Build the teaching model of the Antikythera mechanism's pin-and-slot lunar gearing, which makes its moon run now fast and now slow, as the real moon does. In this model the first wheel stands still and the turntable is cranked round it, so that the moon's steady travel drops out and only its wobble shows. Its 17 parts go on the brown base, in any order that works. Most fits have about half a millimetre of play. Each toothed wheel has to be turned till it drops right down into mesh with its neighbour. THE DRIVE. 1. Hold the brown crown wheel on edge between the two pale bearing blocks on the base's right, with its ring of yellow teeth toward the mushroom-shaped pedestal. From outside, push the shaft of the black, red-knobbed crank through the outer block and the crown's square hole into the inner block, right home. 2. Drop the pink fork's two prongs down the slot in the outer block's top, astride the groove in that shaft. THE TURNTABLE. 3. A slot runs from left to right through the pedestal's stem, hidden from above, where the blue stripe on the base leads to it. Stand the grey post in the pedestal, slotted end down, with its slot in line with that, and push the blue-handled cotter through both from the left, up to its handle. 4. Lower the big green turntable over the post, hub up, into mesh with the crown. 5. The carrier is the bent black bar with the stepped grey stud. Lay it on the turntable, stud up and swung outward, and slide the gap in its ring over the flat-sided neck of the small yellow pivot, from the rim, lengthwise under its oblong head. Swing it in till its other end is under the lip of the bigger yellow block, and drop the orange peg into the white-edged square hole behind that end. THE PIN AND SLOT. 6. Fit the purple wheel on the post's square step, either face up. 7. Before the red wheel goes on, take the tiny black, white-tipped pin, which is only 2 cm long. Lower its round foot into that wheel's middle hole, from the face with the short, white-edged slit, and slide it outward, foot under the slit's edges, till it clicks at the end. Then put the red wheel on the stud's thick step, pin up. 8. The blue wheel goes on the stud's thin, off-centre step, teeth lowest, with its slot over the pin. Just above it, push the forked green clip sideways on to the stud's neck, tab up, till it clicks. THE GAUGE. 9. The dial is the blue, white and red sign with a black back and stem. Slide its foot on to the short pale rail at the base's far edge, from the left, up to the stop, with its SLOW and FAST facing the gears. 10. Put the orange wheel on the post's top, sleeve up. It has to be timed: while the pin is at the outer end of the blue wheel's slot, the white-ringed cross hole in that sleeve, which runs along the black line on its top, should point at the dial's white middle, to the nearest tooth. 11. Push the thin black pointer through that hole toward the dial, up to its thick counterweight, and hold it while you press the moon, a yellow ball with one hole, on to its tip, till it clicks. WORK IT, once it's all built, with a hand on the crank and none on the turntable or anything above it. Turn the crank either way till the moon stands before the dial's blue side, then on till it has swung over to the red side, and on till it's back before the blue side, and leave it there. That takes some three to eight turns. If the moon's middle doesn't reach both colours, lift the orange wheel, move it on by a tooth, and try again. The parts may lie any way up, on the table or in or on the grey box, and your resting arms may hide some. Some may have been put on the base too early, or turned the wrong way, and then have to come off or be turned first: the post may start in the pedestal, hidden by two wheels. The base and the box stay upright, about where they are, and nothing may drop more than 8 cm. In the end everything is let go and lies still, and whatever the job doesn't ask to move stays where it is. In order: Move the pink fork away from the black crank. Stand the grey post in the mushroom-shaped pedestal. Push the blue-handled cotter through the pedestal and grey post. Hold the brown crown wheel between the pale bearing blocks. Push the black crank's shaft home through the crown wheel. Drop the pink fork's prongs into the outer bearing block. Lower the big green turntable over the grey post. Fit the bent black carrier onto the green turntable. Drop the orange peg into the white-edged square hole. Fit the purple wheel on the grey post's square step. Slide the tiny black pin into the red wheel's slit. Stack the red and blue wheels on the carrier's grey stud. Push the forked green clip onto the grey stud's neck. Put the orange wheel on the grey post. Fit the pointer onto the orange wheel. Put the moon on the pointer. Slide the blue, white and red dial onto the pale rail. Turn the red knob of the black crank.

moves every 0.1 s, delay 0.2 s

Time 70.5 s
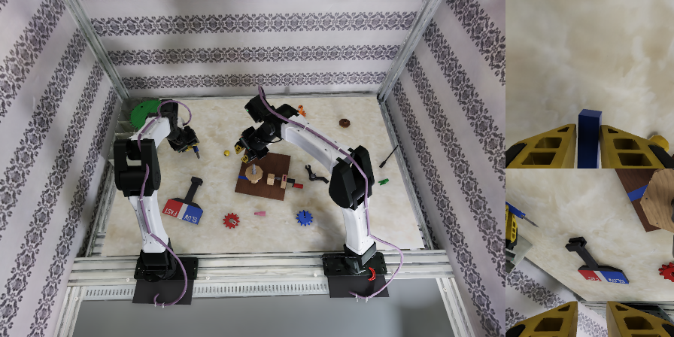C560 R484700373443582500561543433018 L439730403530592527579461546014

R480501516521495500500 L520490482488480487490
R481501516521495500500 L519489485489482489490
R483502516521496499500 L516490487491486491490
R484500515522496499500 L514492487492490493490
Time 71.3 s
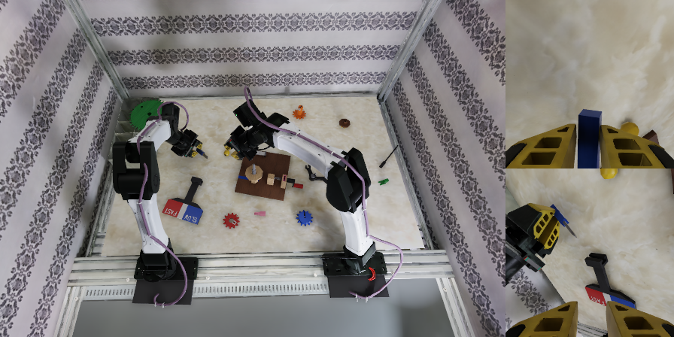C560 R476702379442579520567560456018 L443729397538590523555458572014

R489481517525497503500 L509492496
R491478517525498503500 L509492496
R493475518526498504500 L508493496
R495472519527498504500 L505495497
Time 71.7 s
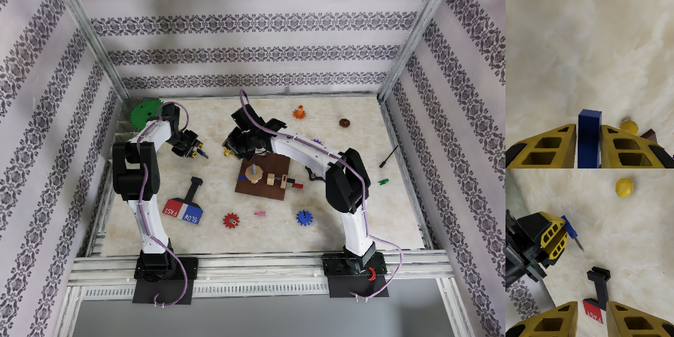C560 R475704381442576527569564466018 L445729397538590523555458573014

R498472520527499504500 L501499498
R500471522526500504500
R502470522526500504500
R504469522527500504500
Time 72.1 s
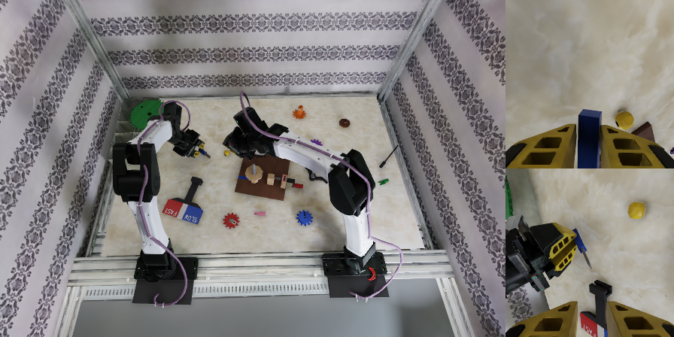C560 R475702384440571537569570479018 L446727396539589522554458573014

R506470521527501503500
R509469522527502503500
R510468524527503503500
R511469524527503503500
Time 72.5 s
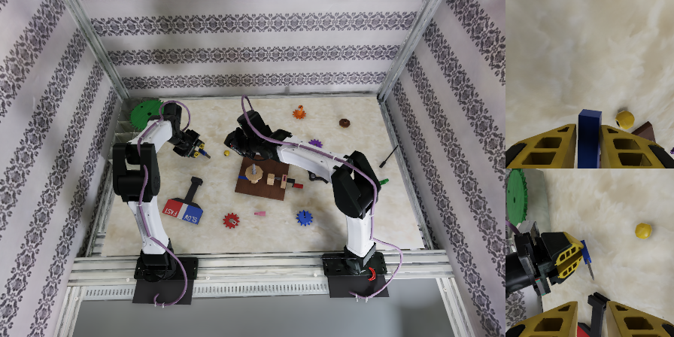C560 R477701387438564546569572493018 L446727396539589522554458573014

R509470524527504503500
R507471522527504503500
R501474520527504503500
R496476518527505503500
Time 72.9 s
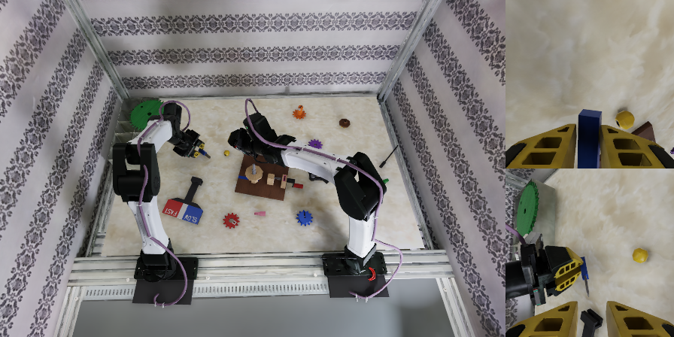C560 R480701390439557555570571505018 L446727396539589522554458573014

R486483516525505504500
R478494513522505504500
R468508508517504503500
R465524504511504502500
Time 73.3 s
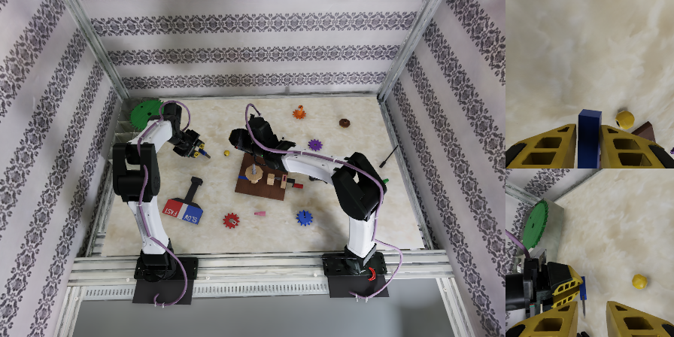C560 R478698394439545565569571516018 L446727396539589522554458573014

R466527502508504501500
R466518503508504503500
R465508504509505506500
R464503503510505508500
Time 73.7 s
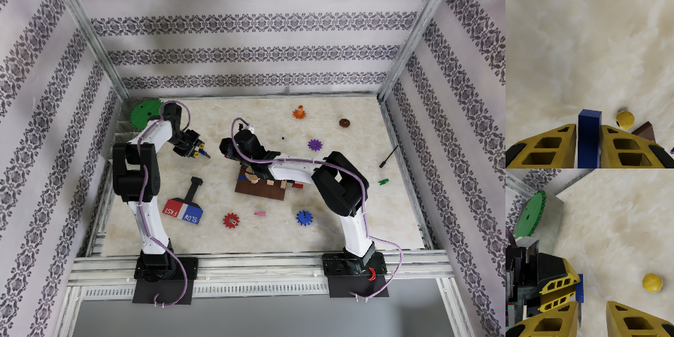C560 R469713392440547565572567518018 L446727396539589522554458573014

R473498504509505507500
R477500503508505507500
R480499504507505507500
R479500504507505507500
